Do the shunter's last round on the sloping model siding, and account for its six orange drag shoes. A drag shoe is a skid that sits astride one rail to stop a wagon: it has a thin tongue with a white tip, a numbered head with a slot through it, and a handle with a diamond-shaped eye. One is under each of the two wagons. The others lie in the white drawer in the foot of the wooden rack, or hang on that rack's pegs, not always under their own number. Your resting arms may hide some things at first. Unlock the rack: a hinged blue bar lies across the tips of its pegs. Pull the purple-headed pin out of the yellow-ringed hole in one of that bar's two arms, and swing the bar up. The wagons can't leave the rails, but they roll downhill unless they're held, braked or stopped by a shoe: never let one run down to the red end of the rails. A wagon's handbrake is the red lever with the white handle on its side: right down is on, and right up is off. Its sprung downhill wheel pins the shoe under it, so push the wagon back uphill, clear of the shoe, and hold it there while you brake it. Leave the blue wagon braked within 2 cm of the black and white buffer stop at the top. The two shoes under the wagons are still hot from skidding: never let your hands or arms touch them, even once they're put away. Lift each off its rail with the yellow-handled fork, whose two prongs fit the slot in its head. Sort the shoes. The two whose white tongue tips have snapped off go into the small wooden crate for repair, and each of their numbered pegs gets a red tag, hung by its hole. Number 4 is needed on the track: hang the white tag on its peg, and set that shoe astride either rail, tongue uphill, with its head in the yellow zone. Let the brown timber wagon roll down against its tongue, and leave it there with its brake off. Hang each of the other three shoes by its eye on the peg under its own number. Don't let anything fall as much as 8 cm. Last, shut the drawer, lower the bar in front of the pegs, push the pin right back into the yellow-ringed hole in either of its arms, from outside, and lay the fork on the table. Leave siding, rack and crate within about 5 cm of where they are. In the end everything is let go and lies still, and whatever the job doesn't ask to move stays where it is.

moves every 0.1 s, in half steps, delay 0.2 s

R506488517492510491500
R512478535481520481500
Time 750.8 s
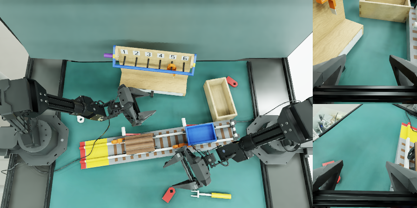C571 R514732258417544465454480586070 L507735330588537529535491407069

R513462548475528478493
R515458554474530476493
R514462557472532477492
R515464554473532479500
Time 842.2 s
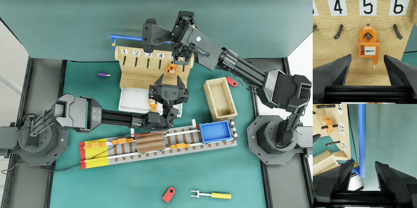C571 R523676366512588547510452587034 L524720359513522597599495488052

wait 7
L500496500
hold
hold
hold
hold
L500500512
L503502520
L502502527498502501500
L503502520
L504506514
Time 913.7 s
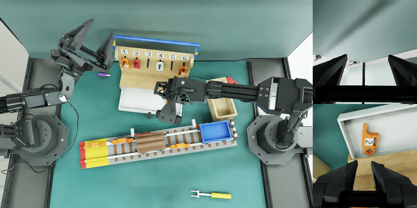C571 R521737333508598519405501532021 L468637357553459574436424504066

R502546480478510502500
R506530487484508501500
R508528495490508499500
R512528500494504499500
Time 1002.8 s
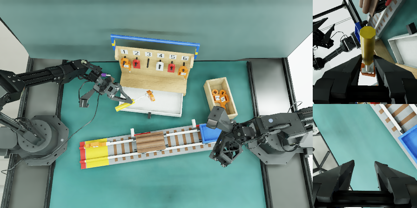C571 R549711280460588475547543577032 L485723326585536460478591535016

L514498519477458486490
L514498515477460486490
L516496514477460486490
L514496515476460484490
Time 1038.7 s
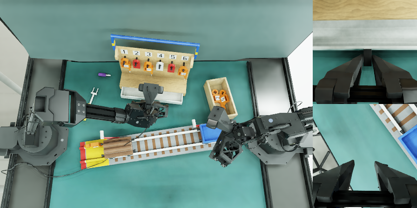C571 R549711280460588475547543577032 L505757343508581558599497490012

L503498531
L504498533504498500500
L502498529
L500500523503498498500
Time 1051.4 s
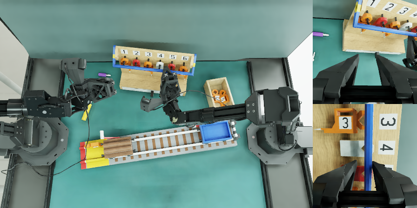C571 R510714359487516598501401517033 L467699343544561566589459479026

R506486442 L472540531527530516500
R507480420 L471542530525530517500
R502478435 L470544531524530520500
R494482457499494503500 L471546532523530521500
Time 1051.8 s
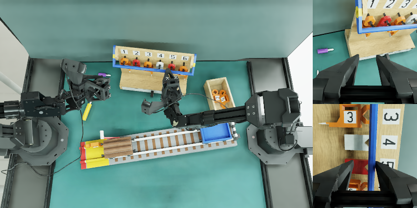C571 R512714352489516598500401516034 L464706348552555566585473456026

R499480487 L470550531520530525505
R501478497 L468550532518528524505
R500480500 L468554532516528525500
R500480500 L467560534512530528500
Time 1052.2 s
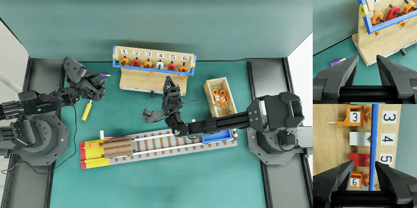C571 R511714348487517598500401517034 L460713352556554563579489440030

R500484500 L466564533506532529500
R499490498 L463566535505532530500
R499494498 L463566532500532526500
L466564533493530519500
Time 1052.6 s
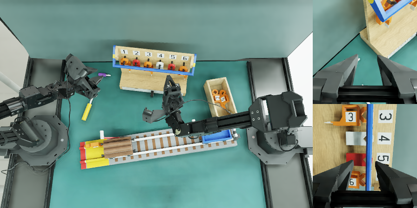C571 R512712348487516598501401517034 L454723358558559556564509424030

L466560533486532516500
L470552535487536513500
L472548534486538508500
L473546533486538504500
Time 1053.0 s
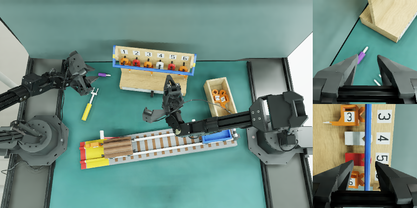C571 R512712348487516598501401517034 L447736363561570537542511410030

L475542532485538498500
L477538531483536496500
L479534530486538492500
L479532527488538491500
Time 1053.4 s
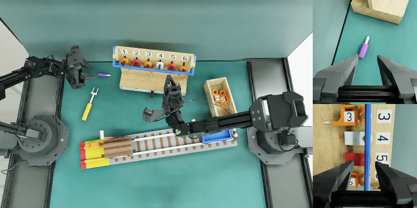C571 R512712348487516598501401517034 L443743366566573517520504402030

L485530526488534489500
L490528522491530489500
L497516514495518492500
L509508506497508495500
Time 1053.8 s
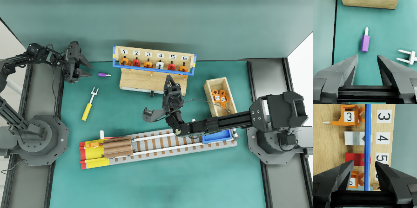C571 R512712348487516598501401516034 L439750369570571495497497400030

L515504505
L518506503
L520504502
L520502502
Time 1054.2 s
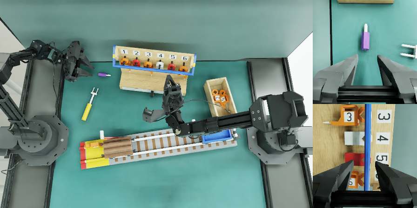C571 R512712348487516598501401516034 L439753370571570491492495400030

L518502503501498494500
L518504503501498494500
L515500502
L512494504
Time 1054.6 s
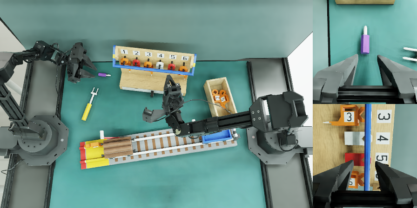C571 R512712348487516598501401516034 L442755370571570491491496400030

L508490505
L507492503
L507490503
L505490504500494496500
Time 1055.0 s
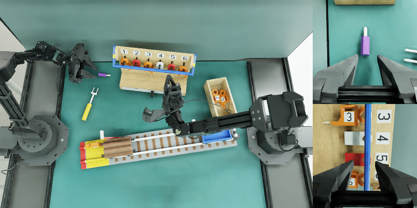C571 R512712348487516598501401516034 L442756370571570490491496401030

L504492502
L501492502
L503494501
L502494499
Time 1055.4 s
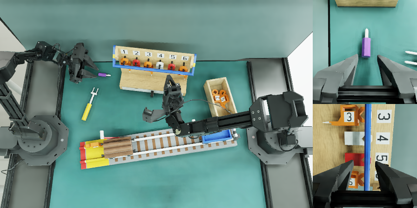C571 R512712348487516598501401516034 L443755370572569491492495400030

L502496499
L500496500
hold
hold
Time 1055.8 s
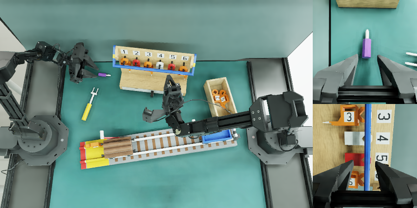C571 R512712348487516598501401516034 L443755370573568492493495400030

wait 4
L506508499498504501500
L512514500
L515518502500506500500
L515518502
